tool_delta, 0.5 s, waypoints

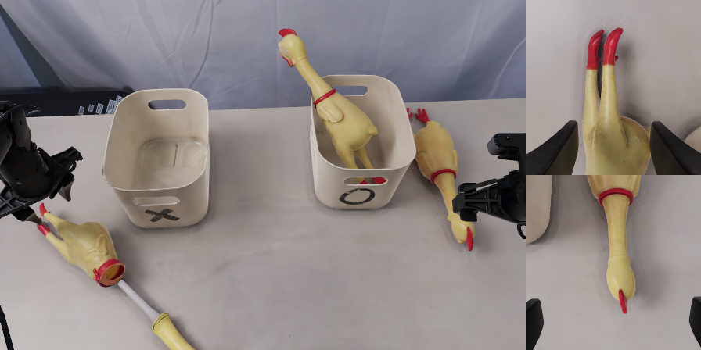R 360 569 382, 0 87 49, 100 0 0, 99. L -361 613 409, -9 99 10, 61 -3 79, 52. Camera 727, 0 79 61, 100 0 0

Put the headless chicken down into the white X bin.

R500500500500500500501 L499497563503496500501
